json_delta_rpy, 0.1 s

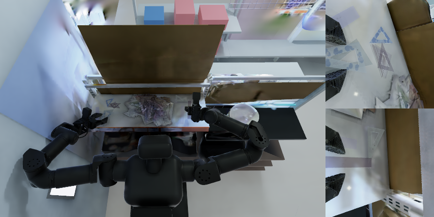R 470 -252 72, 60 -4 -80, -8 -100 -1, 39. L 436 399 10, 66 -38 -64, -50 -87 0, 49. Camera -134 -42 1161, 48 0 -88, 0 -100 0

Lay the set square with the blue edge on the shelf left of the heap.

{"right": {"grip": 0.42}, "left": {"grip": 0.47}}
